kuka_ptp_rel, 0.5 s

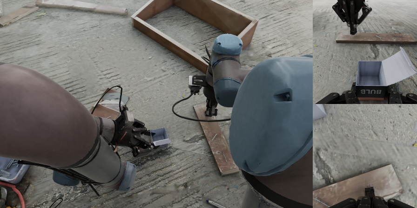R joints 81 -66 108 -132 -90 93, 579 -190 33, 0 0 -100, 98 -19 0, 2. L joints 71 -53 129 -199 -134 -131, 489 17 19, 14 -78 -61, -99 -17 0, 47. Camera 59 38 759, 62 -4 -78, -7 -100 0

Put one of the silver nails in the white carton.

R: PTP_REL {A1 0.00, A2 -0.53, A3 -0.30, A4 0.83, A5 0.00, A6 0.00}
R: GRIP(0.3)
L: GRIP(47.0)
